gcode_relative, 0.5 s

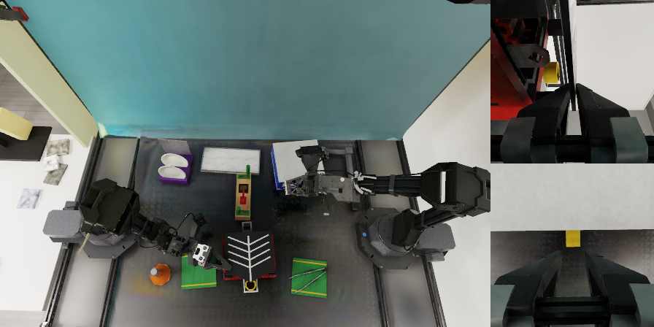R 151 -187 90, 34 5 -94, 13 -99 0, 22. L -118 60 106, -30 -96 0, 0 0 100, 4. Camera -232 8 1034, 44 1 -90, 4 -100 1

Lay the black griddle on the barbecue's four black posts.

T1 G91 G1 X0.0 Y0.0 Z0.0 A0.0 B0.0 C0.0 S22.4
T2 G91 G1 X0.3 Y0.6 Z-2.8 A-0.2 B0.0 C0.0 S0.0
